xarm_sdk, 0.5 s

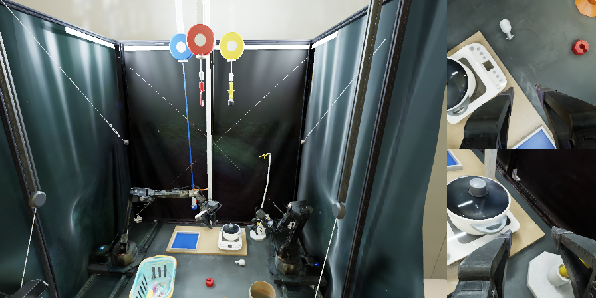R 244 -277 148, 60 74 -31, 80 -54 27, 47. L 104 -36 218, -27 -50 -82, -86 51 -3, 26. Camera -999 -168 1026, 96 6 -28, 6 -100 1
right.set_servo_cartesian([244.2, -277.2, 147.7, 138.8, -65.8, 94.8])
right.set_gripper_position(662)
left.set_servo_cartesian([103.5, -36.2, 217.6, -177.9, -34.5, -121.8])
left.set_gripper_position(359)

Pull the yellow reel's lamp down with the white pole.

right.set_servo_cartesian([245.9, -341.2, 133.3, 143.9, -82.1, 86.7])
right.set_gripper_position(678)
left.set_servo_cartesian([103.6, -36.3, 217.4, -178.0, -34.5, -121.8])
left.set_gripper_position(371)
